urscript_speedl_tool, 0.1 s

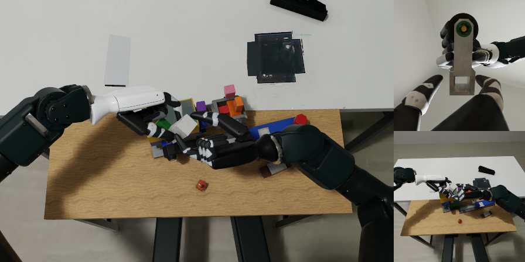R -21 738 235, -82 -10 56, -54 -17 -82, 45, tips 9 65 189, 25 127 188, 7 87 132, -14 98 127, -34 112 121. L -39 766 236, 78 37 -51, 47 20 86, 21, tips 11 103 181, 1 134 195, 15 94 146, 37 102 140, 57 114 131. Camera 1017, 0 96 29, 100 0 0

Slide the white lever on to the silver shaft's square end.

speedl(in_tool([0.000, 0.000, 0.000, -0.04, 0.00, -0.03]), a=5) # right
rq_move(243) # right
set_thumb([0.000, 0.000, 0.000]) # right
set_index([0.000, 0.000, 0.000]) # right
set_middle([0.000, 0.000, 0.000]) # right
set_ring([0.000, 0.000, 0.000]) # right
set_little([0.000, 0.000, 0.000]) # right
speedl(in_tool([0.000, 0.000, 0.000, 0.00, 0.00, 0.00]), a=5) # left
rq_move(255) # left
set_thumb([0.000, 0.000, 0.000]) # left
set_index([0.000, 0.000, 0.000]) # left
set_middle([0.000, 0.000, 0.000]) # left
set_ring([0.000, 0.000, 0.000]) # left
set_little([0.000, 0.000, 0.000]) # left
